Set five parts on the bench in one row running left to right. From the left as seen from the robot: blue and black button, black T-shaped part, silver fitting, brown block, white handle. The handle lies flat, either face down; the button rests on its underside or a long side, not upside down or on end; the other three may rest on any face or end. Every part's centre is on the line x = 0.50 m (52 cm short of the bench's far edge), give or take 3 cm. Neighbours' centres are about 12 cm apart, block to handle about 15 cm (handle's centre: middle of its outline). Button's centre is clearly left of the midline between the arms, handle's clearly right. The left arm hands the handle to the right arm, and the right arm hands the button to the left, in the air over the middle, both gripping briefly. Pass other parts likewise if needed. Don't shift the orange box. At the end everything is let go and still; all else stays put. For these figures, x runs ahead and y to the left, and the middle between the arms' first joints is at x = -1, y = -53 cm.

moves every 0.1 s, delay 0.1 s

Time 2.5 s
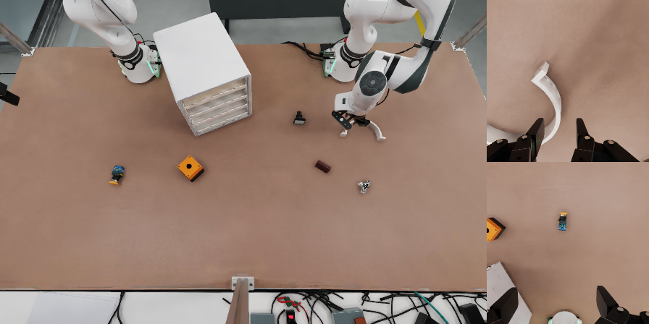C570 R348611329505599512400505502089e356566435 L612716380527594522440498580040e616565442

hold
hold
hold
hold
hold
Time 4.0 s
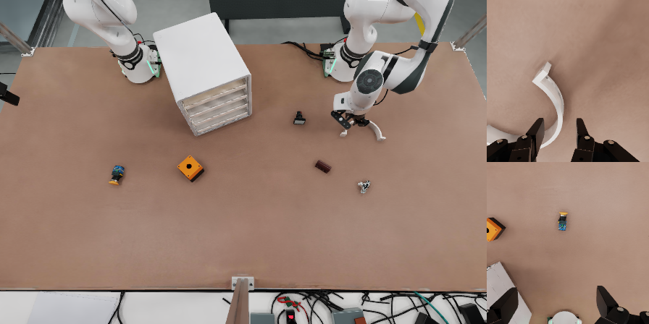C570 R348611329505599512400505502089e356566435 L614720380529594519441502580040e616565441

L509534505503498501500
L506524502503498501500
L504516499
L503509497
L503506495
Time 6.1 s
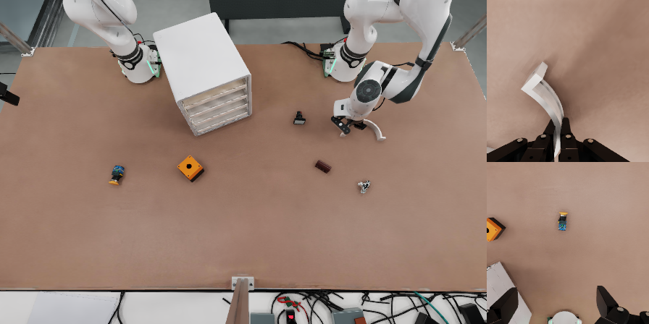C570 R348611329505599512400505502088e356566435 L616729382528594521439500579008e617568431

R538521496496498500460 L488469494500494501493
R556531496494497501471 L477458486500488501493
R572538499493497501487 L459453473500480500493
R579541503492497500494 L443454464500474500493
R579541506491497500500 L433460460500467500493
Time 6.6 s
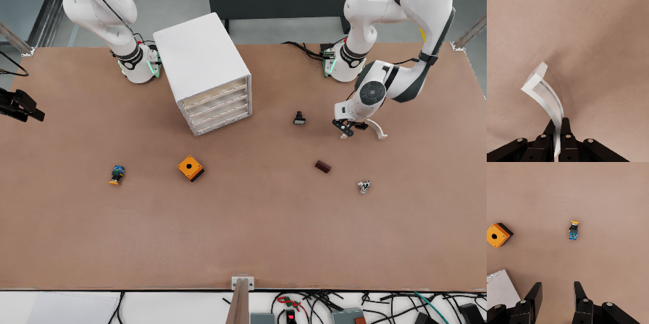C570 R364620324504600507400504497040e358566436 L612722376524594524428500570008e616567432

R576540507491497500500 L427468459501462501493
R573540506491497500500 L427477460503459502493
R572540505491497500500 L429483461504457502493
R571540503491497500500 L430486461504455503493
R571540502491497501500 L430486462504455503493
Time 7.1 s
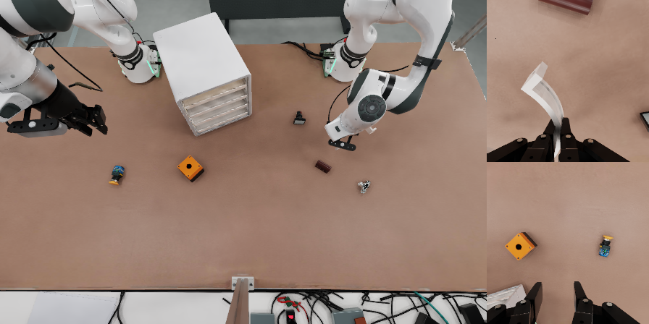C570 R394637323505600497401504489040e362565440 L590712360511595530404503527008e613570426

R570540500491497501500 L430485463504454503493
R570541496491497501500 L429482464503454503493
R571542493491497501500 L429481465503454504493
R572543491491497501500 L429479466503454504493
R573543490491497501500 L430479465503454504493
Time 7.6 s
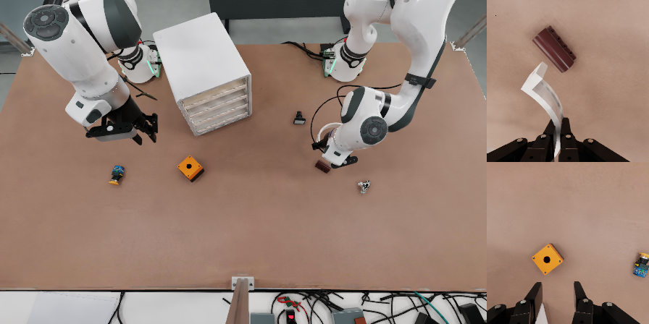C570 R423652323506599487402504483040e367566438 L569710345491595530405502467008e610576415

R574543489491497501500 L430480463502454504493
R575543489491497500500 L430481461501454504493
R576541488491497500500 L429481461501455504493
R577540486492497499500 L428481461500455504493
R578539484492497499500 L427480460500456504493
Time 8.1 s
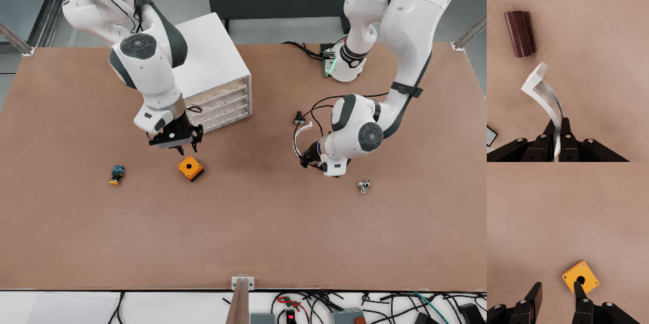C570 R450669322507597477403502476040e375571427 L548707330475595519441501419008e606580410

R573536484492497499500 L425479459500456504493
R567532484493497499500 L424478458501457505493
R552524485494498499500 L422478456501459505493
R539516485495499499500 L421478454501461505493
R522506486495501499500 L424479456500467504493
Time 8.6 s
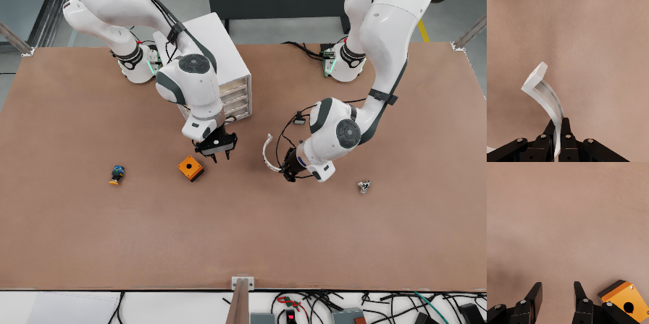C570 R474683320510595471404501471040e386581416 L526703314469595501494499400008e597586407

R511499488496502500500 L428480459500472504493
R505496491497502500500 L442483467500481503493
R502494493497502500500 L454485473500487502493
R502495494497502500500 L470486483500493502493
R501496495497502501500 L481487492500497501493
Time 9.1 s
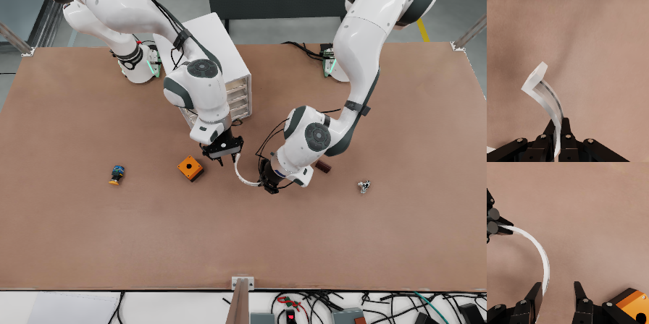C570 R478685318511595470405502470040e389584414 L507700301468594490526499404008e586595403

R501497496 L487486499
R502498498 L489485503
L489484505
L488485506
L490487506
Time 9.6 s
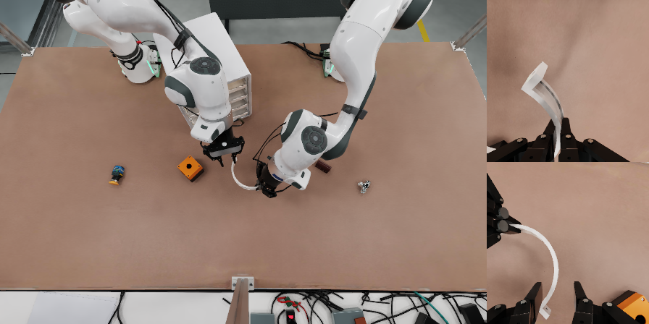C570 R479684317510594467404500472040e389584414 L505700298468594489529499404008e585598402

R499501499 L493490505
L498494504
L502497503
L503499502
L503500502
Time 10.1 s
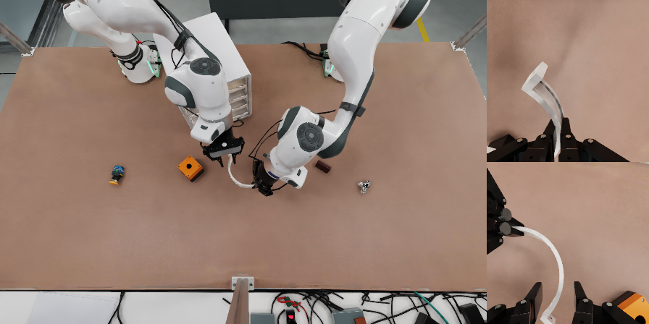C570 R479684317510594467404500472040e389584414 L502697299468594490528499404008e584598402

L502500503
L501500503
L501500503
L501500503
hold
hold
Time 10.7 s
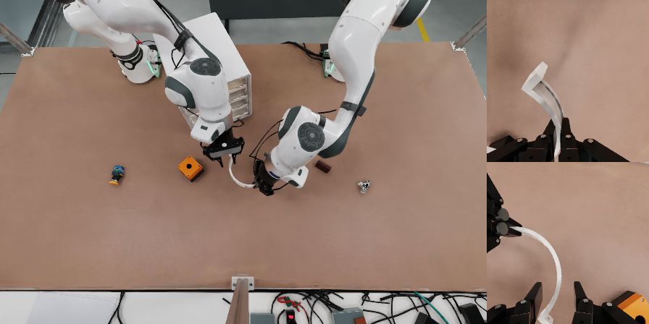C570 R478684316510594467404500472040e389584414 L503697300468594490528499404008e584597403

hold
L498500499
L498500499
L498500498
L498500498
L498500498
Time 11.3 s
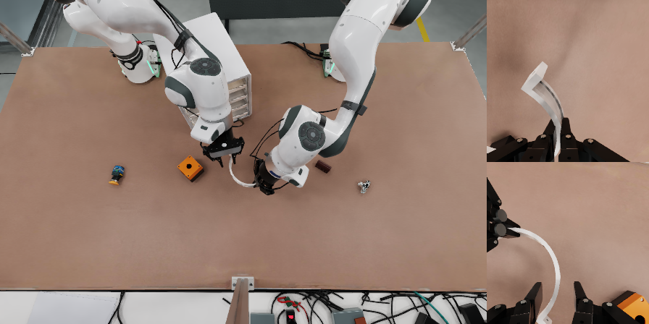C570 R478684317510594467404500472040e390584414 L503697300468594490528500404008e584597403

L498500499
L498500499
R502510498501499500500 L498500498
R504521494 L499500498
R505530491
R506536487500498499500
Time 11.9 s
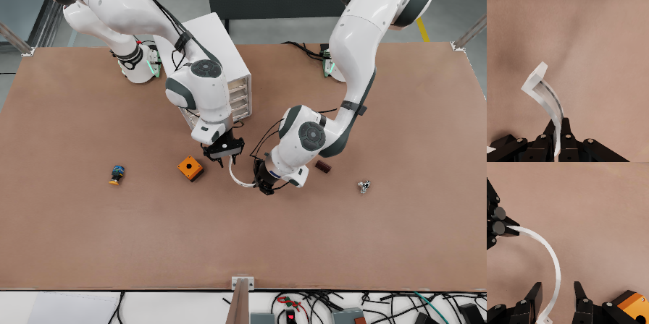C570 R478686317509594468404500472040e390585413 L503697300468594490528500404008e584597403

R507532485
R506527485
R504515488
R503506491
R502500493
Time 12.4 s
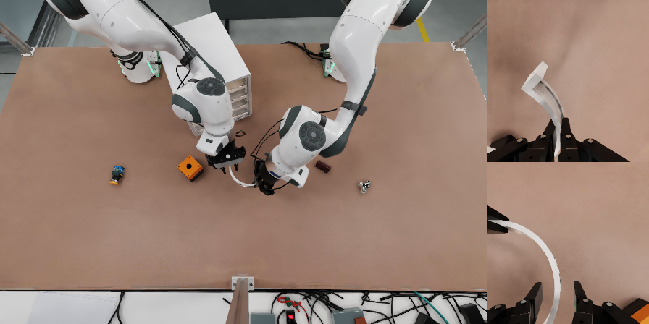C570 R480697314509595469404500471040e393590409 L503697300468594490528500404008e584597403

R502498495
R501499496
R500500497
R499501498499500500460
R499501500500500500460
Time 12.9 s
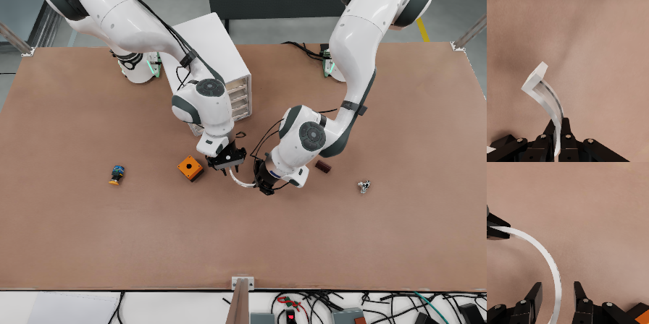C570 R480696312510594468404501471039e393591408 L503697300467594490528500404008e584597403

R500502501500500500462
R501501502500499500479
R500501502500500500491
R499501502500500500491
R499501502500500500491
